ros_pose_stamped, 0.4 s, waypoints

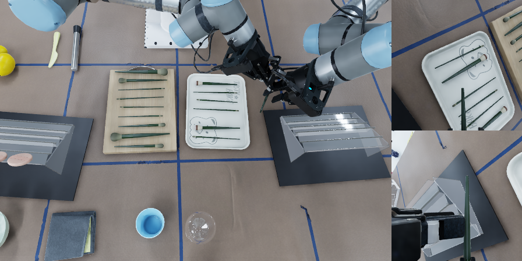R 418 274 182, 34 61 -72, -34 -63 -69, 8. L 472 264 196, -21 -38 -90, -44 -79 44, 32. Camera 847 -13 808, -40 8 -91, 6 100 6
right_pose: {position: {x: 0.4185, y: 0.2737, z: 0.1821}, orientation: {x: -0.899, y: 0.227, z: -0.095, w: 0.362}}
right_gripper: {position: 0.0081}
left_pose: {position: {x: 0.4725, y: 0.2636, z: 0.1961}, orientation: {x: 0.944, y: -0.244, z: -0.055, w: 0.217}}
left_gripper: {position: 0.0321}

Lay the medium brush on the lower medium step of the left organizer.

right_pose: {position: {x: 0.4185, y: 0.2737, z: 0.1822}, orientation: {x: -0.899, y: 0.227, z: -0.095, w: 0.362}}
right_gripper: {position: 0.0001}
left_pose: {position: {x: 0.4709, y: 0.2619, z: 0.1959}, orientation: {x: 0.943, y: -0.245, z: -0.056, w: 0.217}}
left_gripper: {position: 0.0308}
